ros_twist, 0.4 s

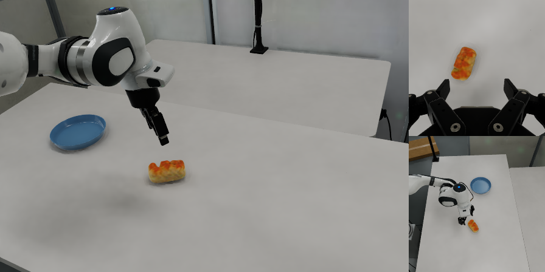R 604 -28 183, 11 -7 -99, -55 -84 0, 88. Camera -23 -612 761, 67 47 -57, 52 -85 -10

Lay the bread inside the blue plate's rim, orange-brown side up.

twist: {linear: {x: 0.033, y: 0.036, z: -0.119}, angular: {x: -0.07, y: -0.07, z: -0.43}}
gripper: {position: 0.088}
